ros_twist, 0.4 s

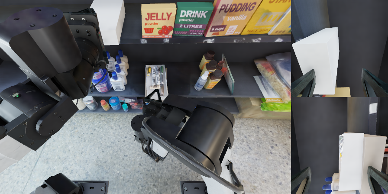R 341 -48 68, 96 -29 -6, -6 0 -100, 88. L 366 126 361, 100 3 -5, 5 -3 100, 71. Camera 55 -3 541, 53 0 -85, 0 -100 0

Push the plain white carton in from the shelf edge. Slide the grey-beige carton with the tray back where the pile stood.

right_twist: {linear: {x: 0.060, y: -0.006, z: -0.001}, angular: {x: -0.01, y: 0.00, z: 0.03}}
right_gripper: {position: 0.088}
left_twist: {linear: {x: 0.090, y: -0.001, z: -0.003}, angular: {x: 0.01, y: 0.00, z: 0.00}}
left_gripper: {position: 0.072}
